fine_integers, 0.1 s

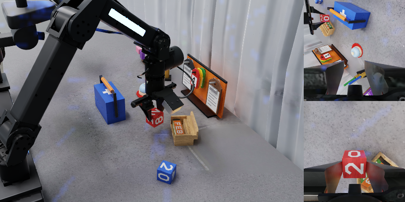R 410 -155 76, 1 2 -100, 98 21 2, 40. L 342 259 236, 31 -65 -70, -20 67 -71, 35. Camera 23 -833 611, 41 74 -53, 87 -49 0
41024,-15536,7638,19693,24469,357,3987,34210,25915,23561,-4466,26776,-11011,3485

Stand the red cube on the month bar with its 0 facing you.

42482,-16115,8948,17158,26410,180,2966,34207,25918,23559,-4464,26783,-11008,3550
